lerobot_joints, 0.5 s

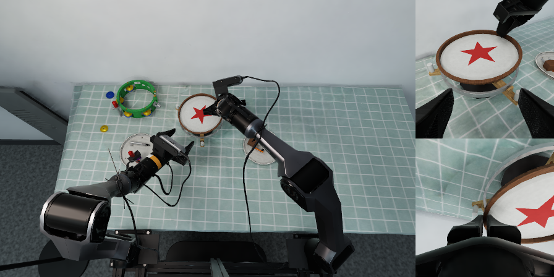R joints 39 129 -112 -23 53 35, 470 8 121, 51 5 -86, -24 97 -8, 5. L joints -11 95 -22 33 -51 -16, 345 146 117, 76 -54 -37, -58 -81 0, 75. Camera 36 50 851, 39 1 -92, 2 -100 0
{"right_j1.pos": 39.1, "right_j2.pos": 129.1, "right_j3.pos": -112.3, "right_j4.pos": -22.8, "right_j5.pos": 52.9, "right_j6.pos": 35.5, "right_grip.pos": 5, "left_j1.pos": -11.3, "left_j2.pos": 94.9, "left_j3.pos": -21.9, "left_j4.pos": 33.1, "left_j5.pos": -50.6, "left_j6.pos": -15.8, "left_grip.pos": 76}

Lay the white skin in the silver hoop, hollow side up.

{"right_j1.pos": 39.2, "right_j2.pos": 129.8, "right_j3.pos": -109.4, "right_j4.pos": -24.1, "right_j5.pos": 49.8, "right_j6.pos": 37.1, "right_grip.pos": 0, "left_j1.pos": -11.3, "left_j2.pos": 94.9, "left_j3.pos": -21.9, "left_j4.pos": 33.1, "left_j5.pos": -50.6, "left_j6.pos": -15.8, "left_grip.pos": 75}
